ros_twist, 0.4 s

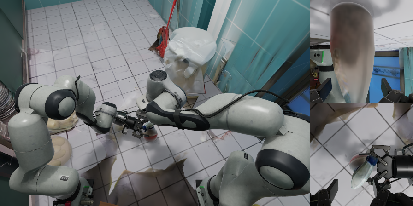R 322 -40 266, -3 6 -100, 31 95 5, 67. L 332 -33 115, -26 -95 -20, 96 -26 0, 88. Camera -122 -31 1108, 55 -2 -83, 0 -100 2

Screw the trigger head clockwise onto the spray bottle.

right_twist: {linear: {x: -0.002, y: 0.001, z: -0.001}, angular: {x: 0.00, y: 0.01, z: 0.02}}
right_gripper: {position: 0.066}
left_twist: {linear: {x: -0.001, y: 0.000, z: 0.000}, angular: {x: 0.00, y: -0.01, z: -0.01}}
left_gripper: {position: 0.026}
